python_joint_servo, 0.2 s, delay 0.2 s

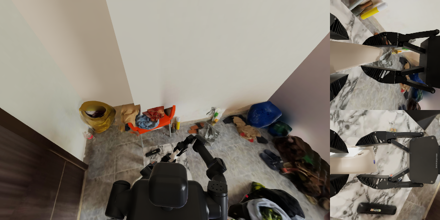R joints -42 -24 49 -57 20 -28 81, 424 -90 175, -26 46 -85, 75 65 12, 34. L joints 2 17 -39 -98 0 23 -7, 395 -59 148, 61 -61 -51, -74 -67 -8, 58. Camera -42 13 1403, 63 1 -77, 2 -100 1
right.servo_j([-0.732, -0.421, 0.847, -0.994, 0.341, -0.495, 1.406])
right.gripper.move(0.034)
left.servo_j([0.034, 0.294, -0.687, -1.714, -0.003, 0.403, -0.121])
left.gripper.move(0.058)

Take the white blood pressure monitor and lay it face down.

right.servo_j([-0.731, -0.421, 0.846, -0.997, 0.341, -0.492, 1.407])
right.gripper.move(0.000)
left.servo_j([0.013, 0.312, -0.716, -1.708, 0.036, 0.402, -0.092])
left.gripper.move(0.013)
